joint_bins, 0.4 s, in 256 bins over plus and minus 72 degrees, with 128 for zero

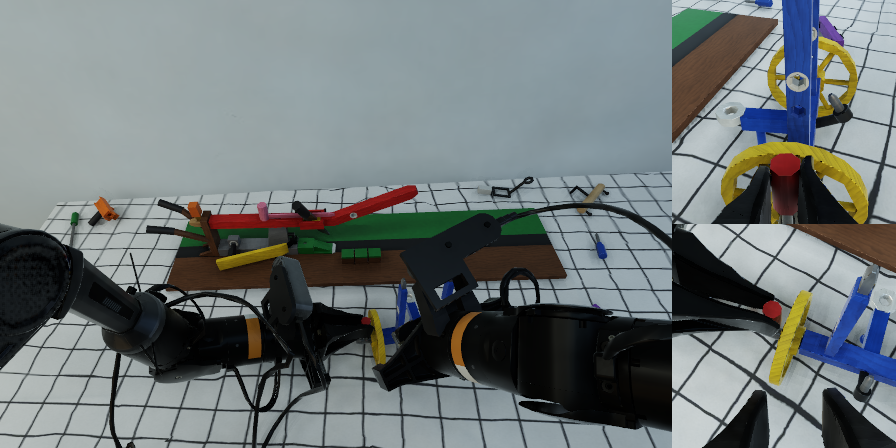R joints 58 80 -47 -38 29 57, 239 -35 135, 55 32 -77, 50 -87 0, 23. L joints -17 112 -36 60 -65 -15, 290 21 74, 27 -92 -29, -96 -29 2, 11. Camera -9 26 550, 72 3 -70, 0 -100 -5

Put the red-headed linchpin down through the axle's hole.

128 128 128 128 128 128 60 128 132 128 126 126 132 0
